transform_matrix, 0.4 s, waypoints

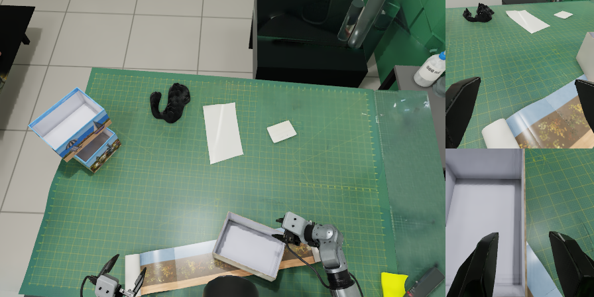R 298 -127 128, 21 73 -65, 96 -29 -2, 41. L 153 287 173, 91 -33 -25, -34 -94 2, 82. Camera 52 38 1151, 44 2 -90, 8 -100 2
right matrix: 0.202 0.956 0.213 0.298 0.617 -0.293 0.731 -0.127 0.761 -0.016 -0.649 0.128; gripper: 0.041
left matrix: 0.242 -0.337 0.910 0.153 -0.067 -0.941 -0.330 0.287 0.968 0.019 -0.250 0.173; gripper: 0.082

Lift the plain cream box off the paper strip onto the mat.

right matrix: 0.200 0.956 0.212 0.300 0.621 -0.292 0.728 -0.118 0.758 -0.014 -0.652 0.087
